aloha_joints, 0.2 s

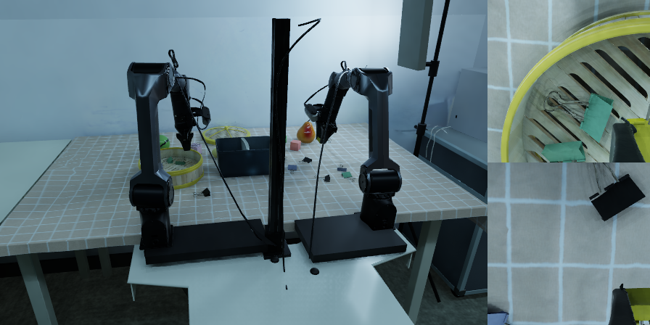R joints -5 115 -91 12 66 -100, 416 -281 93, 12 17 -98, 99 4 12, 32. L joints -13 101 -75 -1 56 79, 376 214 115, 21 -5 -98, -98 0 -21, 32. Camera -801 186 565, 90 -13 -41, -14 -99 0
[-0.233, 1.766, -1.303, -0.014, 0.973, 1.370, 0.33, -0.079, 2.003, -1.583, 0.202, 1.144, -1.742, 0.33]

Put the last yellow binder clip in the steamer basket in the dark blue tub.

[-0.242, 1.751, -1.301, -0.004, 0.966, 1.362, 0.22, -0.077, 1.994, -1.584, 0.205, 1.140, -1.750, 0.23]
